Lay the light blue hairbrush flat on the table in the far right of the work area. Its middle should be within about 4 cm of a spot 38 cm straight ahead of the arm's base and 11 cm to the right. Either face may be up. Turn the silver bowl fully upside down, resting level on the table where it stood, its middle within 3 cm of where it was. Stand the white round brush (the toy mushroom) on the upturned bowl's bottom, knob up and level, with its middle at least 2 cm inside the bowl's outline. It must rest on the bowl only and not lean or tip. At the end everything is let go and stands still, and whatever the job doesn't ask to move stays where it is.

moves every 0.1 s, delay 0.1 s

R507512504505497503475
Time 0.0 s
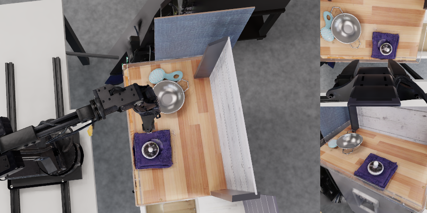C579 R495715286512599494481508598051

R515527510510492506475
R524542513515489510486
R529553513518488513500
R530559514519489515500
R529560513519489515500
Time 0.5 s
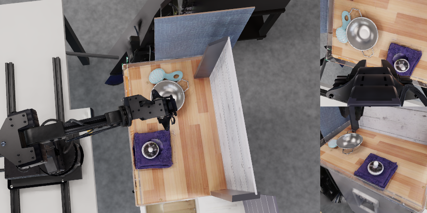C579 R506735294492596526461473588032

R525550511516491513500
R521543509512493511500
R511525505506496506500
R503512501501498503500
R499504501
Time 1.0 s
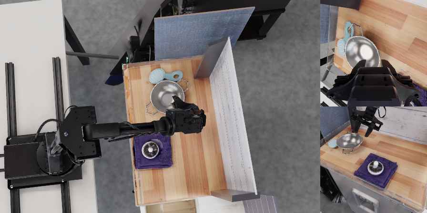C579 R514748297480590538458457580032

R500503502
R499503501
R499503501
R500502501
hold
hold
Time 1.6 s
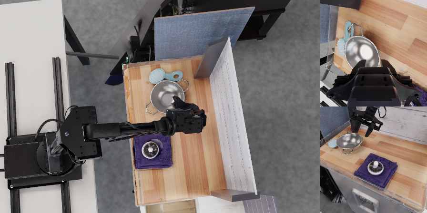C579 R514748297480590538457457579032

hold
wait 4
R498510500
R497519499
R494524503
R493526508
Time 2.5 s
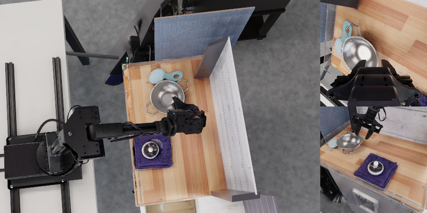C579 R513753297480590538457456579032

R493522509
R494517508
R496510506
R498505503
R499502502500501500469
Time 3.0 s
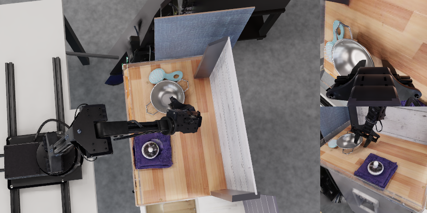C579 R512760299479590539458456579025

R498502502500500500469
R499502502500500499483
R499502501
R499502501
hold
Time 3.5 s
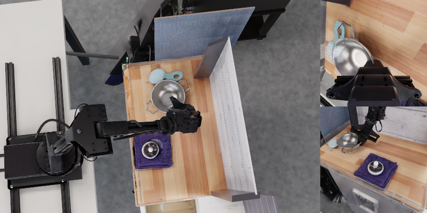C579 R512759299480590540458456579006

hold
hold
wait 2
R499489501500501501496
R499476501
R498470502501510507496
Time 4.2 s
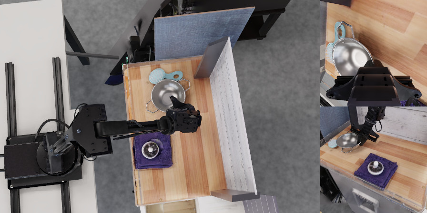C579 R511757300478589540462455581006

R500466502502519511496
R500469502503524516496
R502469502504527518496
R502471500503530522496
R502473498502532525496
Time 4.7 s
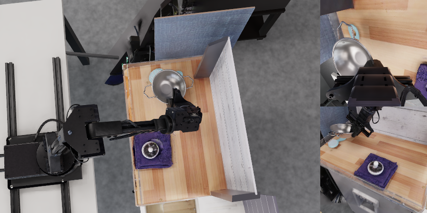C579 R508747303469581551511450586005

R502476499502532529496
R502477499502532531496
R501480499500532535496
R500483499499531538496
R500486499499528539496
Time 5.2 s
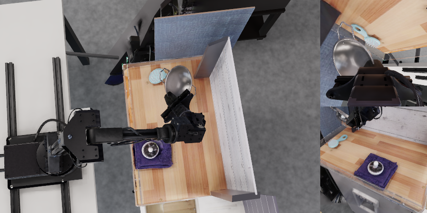C579 R507738305462561569579482559005

R500488500498526541496
R499491499497523543496
R498493499498520544496
R499495499497517543496
R499496499497515543496
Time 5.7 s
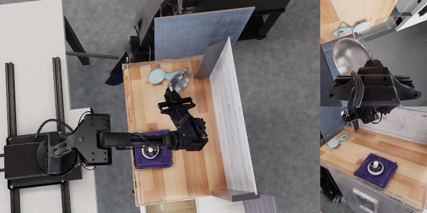C579 R506735307456536583582553520005

R498498499497512542496
R498499498497510541496
R499500498497507537496
R499501498498505535496
R500502498498504531496
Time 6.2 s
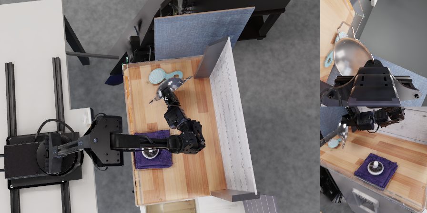C579 R505736308454511588528596502005

R500503498498502527496
R500503497500501516496
R500504498502501506496
R500502497
R502502497
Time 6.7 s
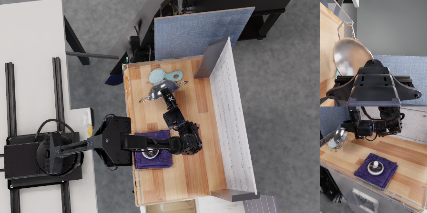C579 R504740309454503589502600498005

R504500494501500500514
R505497491500500499509
R507499487497500497516
R509501484494501495509
R510504483490501492515
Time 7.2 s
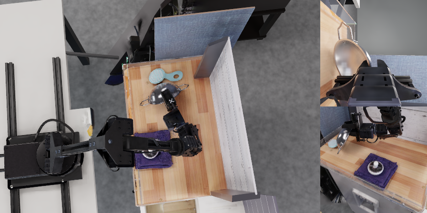C579 R505743306454508588503600493025

R509506484487501492511
R508508486485501491516
R507507488484500490511
R506507491484500490514
R505508494483501490509
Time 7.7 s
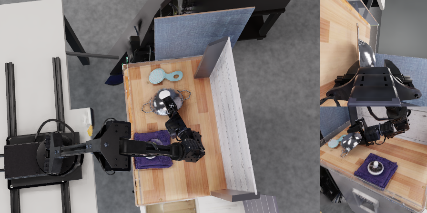C579 R507750302457536583516593468047

R503507496484500490510
R502506497486499491506
R504505493486499492500
R508501486486500492500
R509498484486500492500
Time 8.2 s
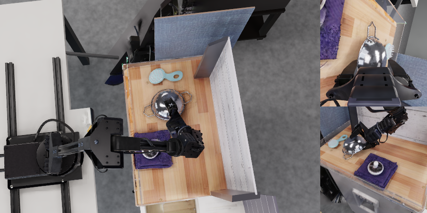C579 R509756297465566567530575442056

R509497484487500492500
R509493486489500492500
R508491487489500494500
R506491491494501496500
R503493497
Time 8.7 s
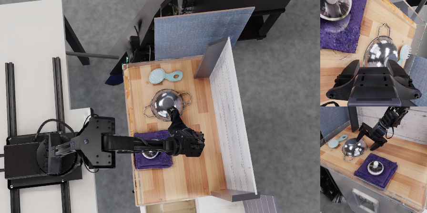C579 R511756292471578555535562430056

R503495498
R503494498
R503495498
R502495498
R501496499
R501497499
R501498498
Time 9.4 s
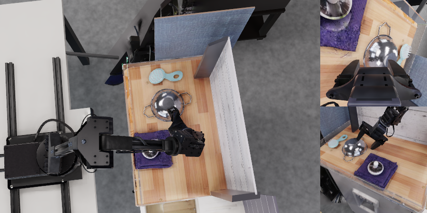C579 R512755292472579555536562430056

R501500499
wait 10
R499490500500494497500
R499481501500488493500
R500474503501479488500
R499473506503472485500
R498483513503463483500
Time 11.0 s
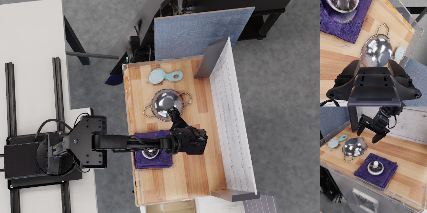C579 R513746293471583548566554447056

R498494518503457481500
R498499522503455482500
R497500522503455482500
R497501522503455483500
R498501521503455482500
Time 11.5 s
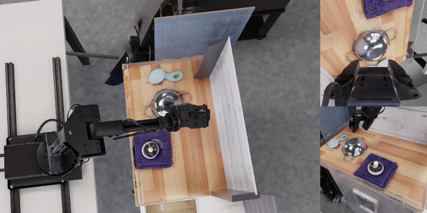C579 R512744301470591529595525519056

R499501521503455483496
R500502522502454484500
R501503524502454485500
R500506524501454486500
R500508525500453487500
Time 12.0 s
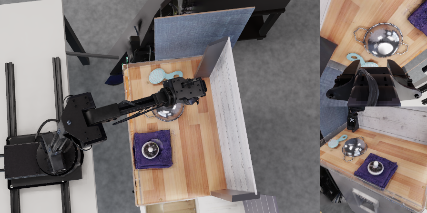C579 R512744309479597514561501580053

R501509525500453488500
R501510525500453488500
R501510525499453488500
R501508521499462490500
R500507518499470493500
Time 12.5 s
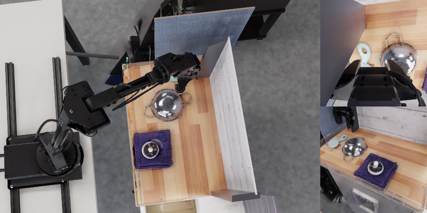C579 R514747320495600504485495599053

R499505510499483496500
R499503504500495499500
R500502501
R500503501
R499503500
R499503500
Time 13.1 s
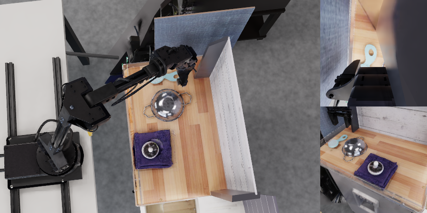C579 R514748322498600503472496596053

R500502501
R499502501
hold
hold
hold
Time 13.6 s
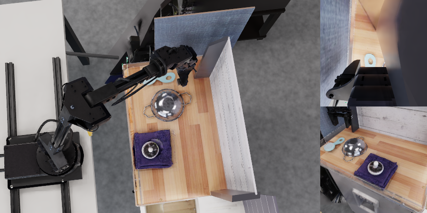C579 R514748322498600503471496596053

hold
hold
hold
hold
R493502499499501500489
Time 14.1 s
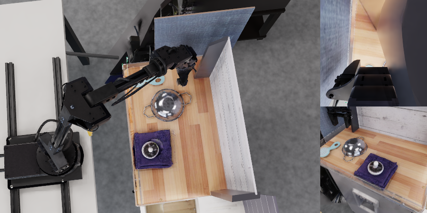C579 R514748322498600503471496596053

R485505498499501500489
R476506497499501500494
R471505497499502499500
R470504497
R469504497499501499500
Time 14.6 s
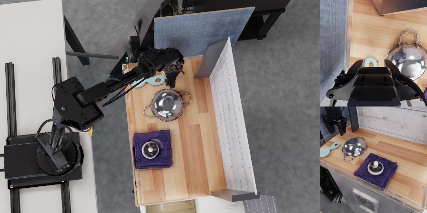C579 R502754321498600501471499596042

R480510498
R490516500
R496519499
R498519498
R499517498
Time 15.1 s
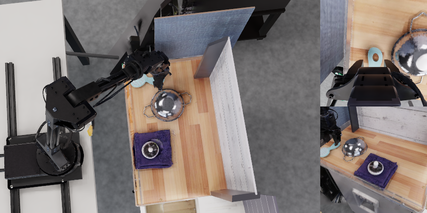C579 R498760321500600502471498596042

R499514498
R499511498
R499509498
R499506498
R499505498
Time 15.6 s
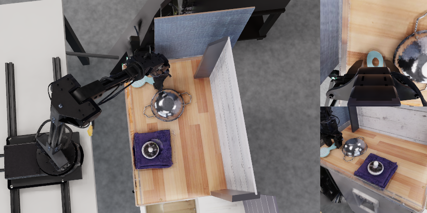C579 R498763321500600502471498596042

R499506499499501500460
R499506498499501500460
R498505498499502502473
R497505499499501502473
R498504498499501501473
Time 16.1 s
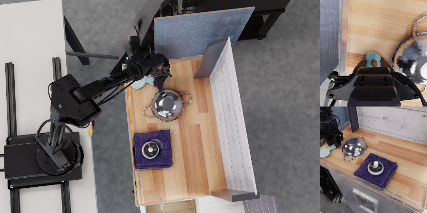C579 R499763321502600502471499596028

R499504499
R499503499
hold
R499503499
R499502499
R500502499
R499503499
R500502499
R499503499
R499502499
R499502499
R499503499
R499502500
R499495500
R500488500
R502478495
R505468493
R513462484501499498490
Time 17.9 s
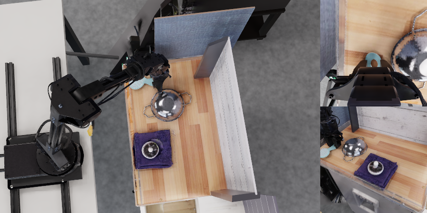C579 R497761319497600497471502596028

R519458476503498497490
R529470460503495497490
R534483450502492497490
R535490445502492498490
R534491444502492498490
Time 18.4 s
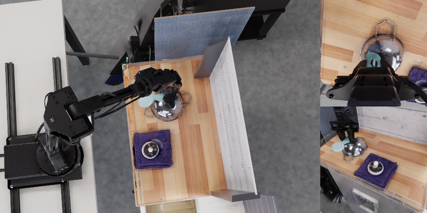C579 R508754302498600498455501589028

R534492443502492498490
R534492445502492498490
R533494443501493498490
R532494442501492499490
R531494442501492499490
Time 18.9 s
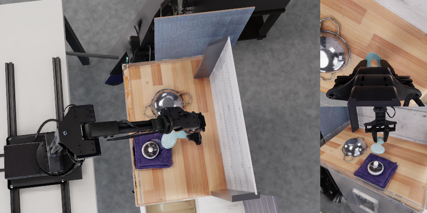C579 R525754274500600499435501576028

R531494442501492499490
R526500451501494499490
R522505458500495498490
R511516476
R505521489
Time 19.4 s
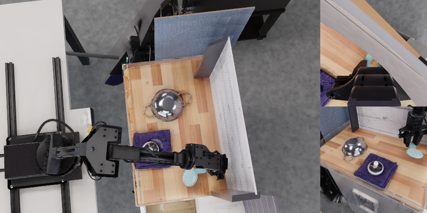C579 R534760257498600499428499569028

R502514495
R502504497
R502500497
R502498496
R501498497501500499519
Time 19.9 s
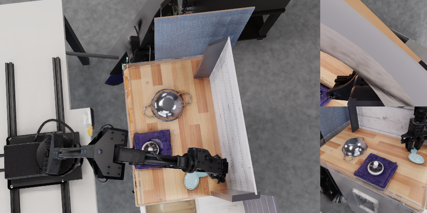C579 R535763256501600499428502569028

R501498497501500499519
R501497496500500500516
R499498498
hold
hold
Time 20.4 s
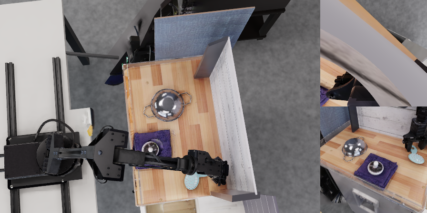C579 R536763255503600499428503569046

hold
hold
hold
hold
hold
